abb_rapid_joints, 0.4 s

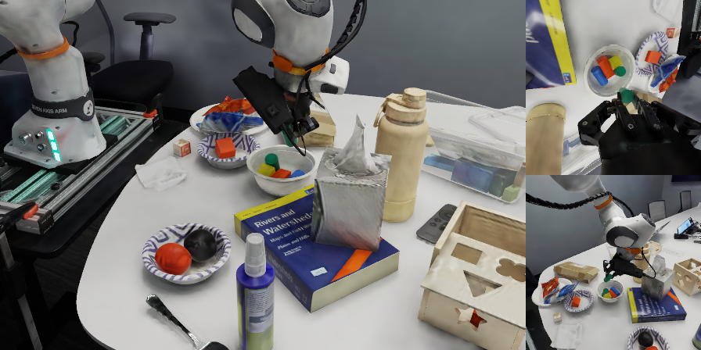R joints -3 15 0 -128 35 127 -78, 486 73 135, -17 46 -87, -72 55 43, 29. Camera 689 -820 577, -24 82 -52, 96 28 0
MoveAbsJ [-2.7,15.5,0.4,-128.5,35.4,127.0,-78.0], vmax, fine, tool0;
g_MoveTo 29.2;

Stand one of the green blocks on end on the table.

MoveAbsJ [-1.7,-0.8,-0.3,-143.5,22.1,130.3,-63.4], vmax, fine, tool0;
g_MoveTo 0.4;
